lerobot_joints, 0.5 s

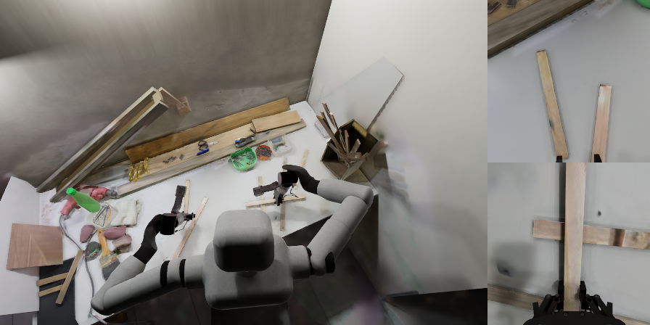R joints 85 48 -115 -96 28 34 46, 384 -192 24, -1 14 -99, 100 7 0, 19. L joints 24 63 3 -128 -82 50 33, 335 279 62, 47 -12 -87, -24 -97 0, 43. Camera -118 2 1311, 51 -3 -86, -9 -100 -2
{"right_j1.pos": 84.7, "right_j2.pos": 48.1, "right_j3.pos": -115.5, "right_j4.pos": -95.5, "right_j5.pos": 28.1, "right_j6.pos": 33.9, "right_j7.pos": 46.1, "right_grip.pos": 27, "left_j1.pos": 24.1, "left_j2.pos": 63.0, "left_j3.pos": 2.8, "left_j4.pos": -127.5, "left_j5.pos": -81.8, "left_j6.pos": 49.7, "left_j7.pos": 33.5, "left_grip.pos": 60}

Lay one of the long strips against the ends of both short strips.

{"right_j1.pos": 88.8, "right_j2.pos": 52.6, "right_j3.pos": -116.1, "right_j4.pos": -99.0, "right_j5.pos": 26.9, "right_j6.pos": 33.6, "right_j7.pos": 49.4, "right_grip.pos": 12, "left_j1.pos": 27.1, "left_j2.pos": 69.1, "left_j3.pos": 2.4, "left_j4.pos": -130.0, "left_j5.pos": -85.9, "left_j6.pos": 49.1, "left_j7.pos": 33.7, "left_grip.pos": 62}
